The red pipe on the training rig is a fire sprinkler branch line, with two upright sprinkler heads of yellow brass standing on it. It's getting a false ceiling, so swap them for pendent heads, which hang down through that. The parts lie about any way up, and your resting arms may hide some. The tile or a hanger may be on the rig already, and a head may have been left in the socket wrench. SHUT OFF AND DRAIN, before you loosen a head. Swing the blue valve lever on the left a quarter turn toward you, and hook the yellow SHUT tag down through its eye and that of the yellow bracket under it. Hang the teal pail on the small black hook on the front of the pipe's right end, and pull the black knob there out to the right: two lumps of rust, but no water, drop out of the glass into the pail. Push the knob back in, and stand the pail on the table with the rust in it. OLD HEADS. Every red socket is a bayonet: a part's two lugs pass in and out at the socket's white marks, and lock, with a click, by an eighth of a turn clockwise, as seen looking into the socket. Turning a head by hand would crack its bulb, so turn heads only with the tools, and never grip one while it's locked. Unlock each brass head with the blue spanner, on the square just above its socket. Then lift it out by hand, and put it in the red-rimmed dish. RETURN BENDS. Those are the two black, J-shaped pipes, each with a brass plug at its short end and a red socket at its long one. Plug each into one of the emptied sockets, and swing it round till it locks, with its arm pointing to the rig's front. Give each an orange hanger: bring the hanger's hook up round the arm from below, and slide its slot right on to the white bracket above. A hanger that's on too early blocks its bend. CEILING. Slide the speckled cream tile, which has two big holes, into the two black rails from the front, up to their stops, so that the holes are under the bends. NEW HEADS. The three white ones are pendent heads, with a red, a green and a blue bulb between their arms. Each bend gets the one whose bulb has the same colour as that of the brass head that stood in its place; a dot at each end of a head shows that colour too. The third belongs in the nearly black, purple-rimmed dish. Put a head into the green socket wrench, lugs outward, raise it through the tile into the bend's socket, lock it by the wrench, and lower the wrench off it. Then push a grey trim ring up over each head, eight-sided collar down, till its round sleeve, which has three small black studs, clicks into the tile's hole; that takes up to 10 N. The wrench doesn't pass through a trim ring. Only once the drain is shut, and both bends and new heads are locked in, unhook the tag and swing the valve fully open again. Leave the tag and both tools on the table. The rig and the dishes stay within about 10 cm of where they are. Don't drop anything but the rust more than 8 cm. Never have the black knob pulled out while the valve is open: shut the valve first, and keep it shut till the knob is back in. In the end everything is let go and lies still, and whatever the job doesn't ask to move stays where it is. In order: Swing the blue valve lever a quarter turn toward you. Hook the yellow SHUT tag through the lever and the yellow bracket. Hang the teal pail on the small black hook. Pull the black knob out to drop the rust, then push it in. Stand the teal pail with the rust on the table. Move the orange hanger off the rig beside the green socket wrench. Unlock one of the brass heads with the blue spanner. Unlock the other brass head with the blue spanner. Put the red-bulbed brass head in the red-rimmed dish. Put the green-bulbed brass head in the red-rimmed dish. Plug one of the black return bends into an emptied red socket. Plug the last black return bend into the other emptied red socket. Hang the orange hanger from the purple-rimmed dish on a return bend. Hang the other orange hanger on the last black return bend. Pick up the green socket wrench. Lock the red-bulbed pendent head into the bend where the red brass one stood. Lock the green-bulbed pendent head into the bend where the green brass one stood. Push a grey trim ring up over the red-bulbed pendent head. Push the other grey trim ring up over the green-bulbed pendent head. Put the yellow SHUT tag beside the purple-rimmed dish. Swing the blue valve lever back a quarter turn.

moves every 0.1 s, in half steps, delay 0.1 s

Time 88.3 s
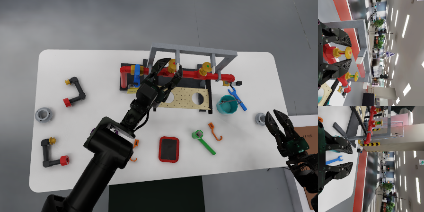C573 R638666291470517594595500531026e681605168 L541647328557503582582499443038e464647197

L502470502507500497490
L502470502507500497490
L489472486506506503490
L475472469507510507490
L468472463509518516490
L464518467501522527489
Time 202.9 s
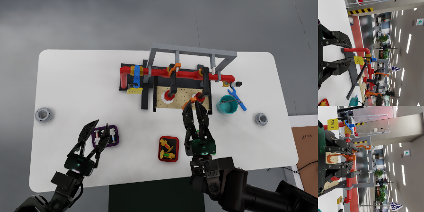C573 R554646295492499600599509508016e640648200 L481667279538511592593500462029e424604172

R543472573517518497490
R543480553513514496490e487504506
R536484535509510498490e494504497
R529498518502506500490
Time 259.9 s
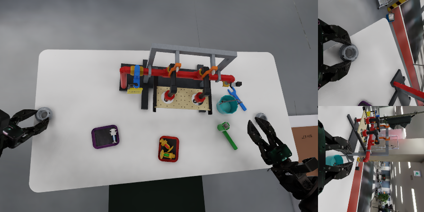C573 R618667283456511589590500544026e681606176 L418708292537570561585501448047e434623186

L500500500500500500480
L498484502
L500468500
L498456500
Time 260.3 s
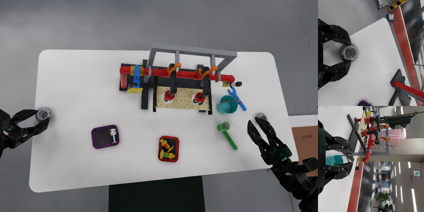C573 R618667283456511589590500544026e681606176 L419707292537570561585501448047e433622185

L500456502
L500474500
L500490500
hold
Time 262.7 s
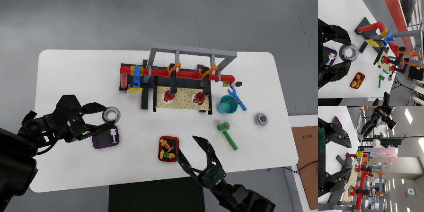C573 R547663263441501580580500559064e656641165 L491669284569564534551490415047e427609182

R490502498 L616456480502528498490
R496504499 L616464478502530498490
R496502499 L615470475504530501490
L614480471503532505490
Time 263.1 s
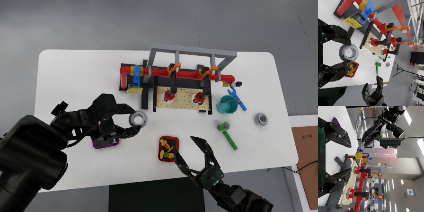C573 R546662262440500580580500560065e655642165 L513662279574564520534490406047e431615191

L612484467505536505490
L600490468505534505490
L585494472503528505490
L561496481501520504490
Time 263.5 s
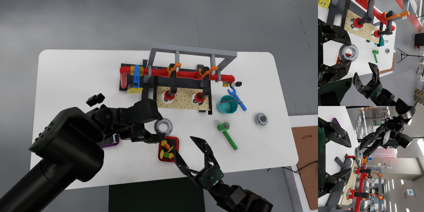C573 R545662262440500580580500560065e655642165 L534660272574567504512493401047e438620202

L543496488502514502490
L521498496502506500490
L507500497
hold
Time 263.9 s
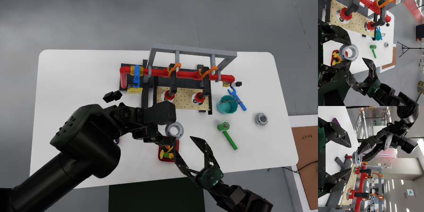C573 R545662262440500580580500560065e654642165 L541659270574568499504494400047e442621207

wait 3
R491502515500502502500
R481502525
R481500527502500502500
R485500524504500503500
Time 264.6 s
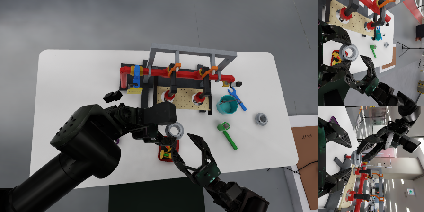C573 R543663265441500580580500559065e652644166 L541659270574568499504494400047e442621207

R491502517
R489500512
R491498513
R491498513
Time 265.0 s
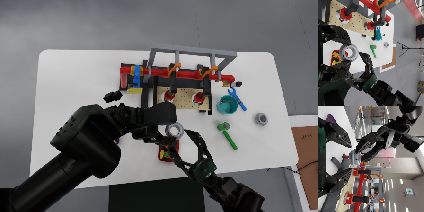C573 R541663269441498580580501559065e648647168 L541659270573568499504494400047e442621207

R491500513
R495500507
R497500506
R497500506
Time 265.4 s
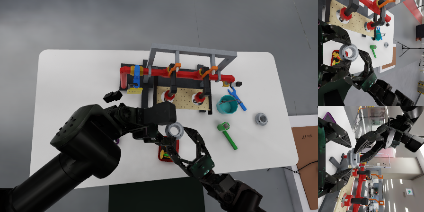C573 R539663271441498580580500559065e647648169 L541659270573568499504494400047e442621207

R497498504500500502463
R500500502500500502463
R500500500500502500471
R500500500500502500481
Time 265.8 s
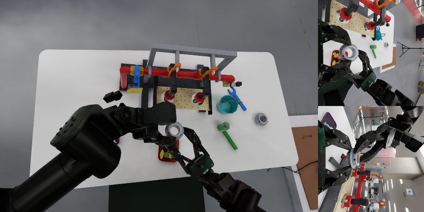C573 R539663271441498580580501559048e646648170 L541659270573568499504494400047e442621207

R500500500500500500481
R502498500500500500481
hold
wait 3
L500500500500500500514
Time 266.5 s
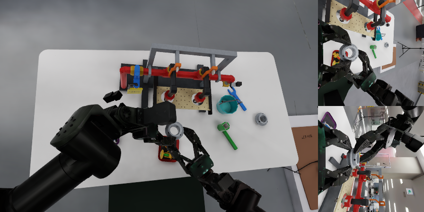C573 R539663271441498581581501559048e646648170 L541659270573568499504494400047e442621207

L500500500500500500514
L500500500500500500511
L500500500500500500505
hold
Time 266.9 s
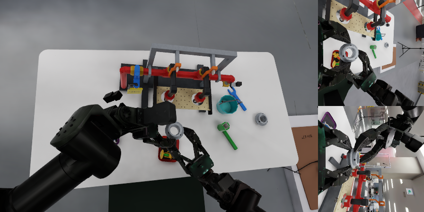C573 R539663271441498581581501559048e646648169 L541659270573568499504494400059e442621207

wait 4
L498498502
R499508494502502500490 L487490502
R500516488 L479480502
R498540481504506501490 L472470507502498498500
R498554479510510500490 L469464510503496494500
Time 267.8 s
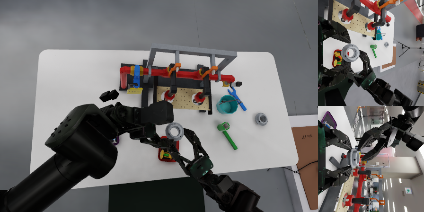C573 R539664270442496582582500558048e645649169 L539657270574568498503494400059e440620206

R491576496508508500490 L484468517507488487500
R488584518506508499490 L501478525510482480500
R487578559504506499490 L517494526512474470500
R482572584 L523506531513466462500
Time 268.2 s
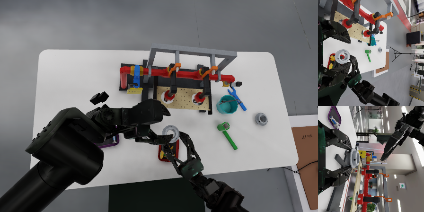C573 R538678272448490585585497552048e634653170 L538651275581558511513500401059e437620199

R487554597498504500490 L503516527511462463500
R493544599498506502490 L481520527511458465500
R497526591498504502490 L445524522510454471500
R500516586496504499490 L417528517507452475500
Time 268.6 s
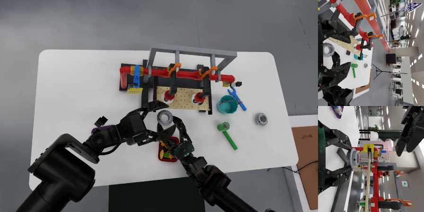C573 R536690290450491586586499550048e622657183 L537651282586532541542504409059e437627183

R501500569 L400532509506454481500
R502494555498502502490e494492550 L394538502505456487500
R501496537e502492541 L385544492504458491500e508496408
R494498521 L381546483503460494500e515498409
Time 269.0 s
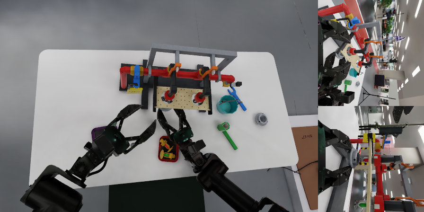C573 R537690303452493588588501548048e618657192 L518655285571517569569502428059e436627163

R494500509 L377550480501460496500
R496500501 L378548477503460496500
R494500499 L392544479502466498500
R494500499e507496518 L406540480500472498500
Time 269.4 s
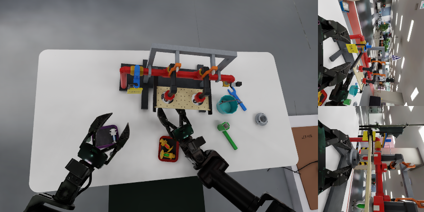C573 R537690305452493587588500548048e618656195 L494663281550512586586501450059e440627148

R494500499e510494520 L431524489500478500500
R494500497 L453520491500484500500
L478506496502494500500
L490506498
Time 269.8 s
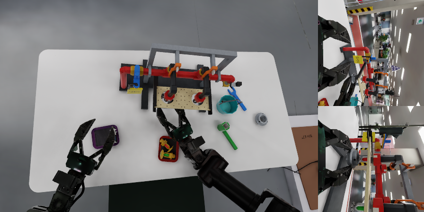C573 R536690305451493587587500549048e619655197 L482667279538510592592500462059e443627142

L494502501
L496502501
L496500501
hold
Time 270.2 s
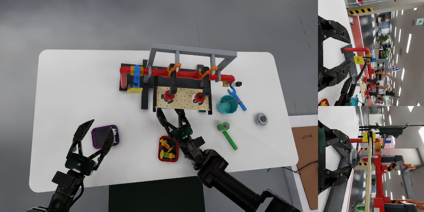C573 R536690305451493587587500549048e619655197 L482667279538511592592500462059e443627141

hold
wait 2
R502496502502498500490
R502494502
R502490502
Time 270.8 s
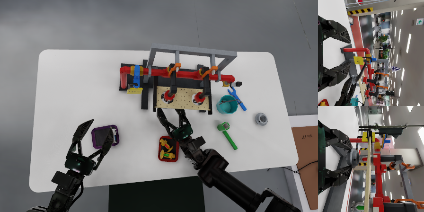C573 R536690305451492587587500549048e619655198 L481667279538510592593501462059e443627141

R500486500
R498484500e519494510
R498486500e518494512
R493484497
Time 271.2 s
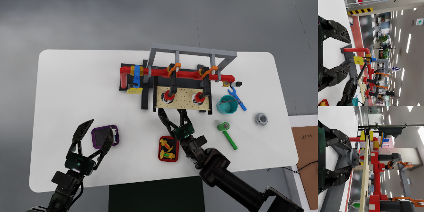C573 R537688305451492587587500549048e622655198 L481667279538510592593501462059e443627141

R494484497
R498484500
R498484500
R498486498
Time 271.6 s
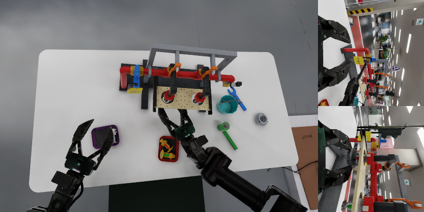C573 R537685305451492587587500549048e624654199 L481667279538510592593501462059e443627141

R498486498
R498486498
R498486498
R498488498
